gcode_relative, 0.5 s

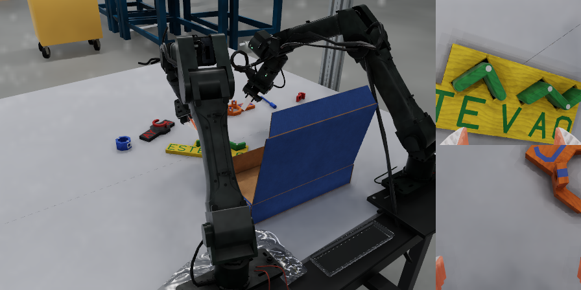R 530 -159 79, 35 33 -88, 58 -81 -7, 83. L 451 63 103, 10 -45 -89, -49 -80 35, 53. Camera -404 589 625, 71 -48 -51, -56 -83 0

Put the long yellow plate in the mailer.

T1 G91 G1 X40.4 Y-31.2 Z-4.0 A-1.4 B-2.0 C-19.6 S83.6
T2 G91 G1 X9.0 Y10.8 Z-2.8 A7.0 B4.6 C18.1 S58.0
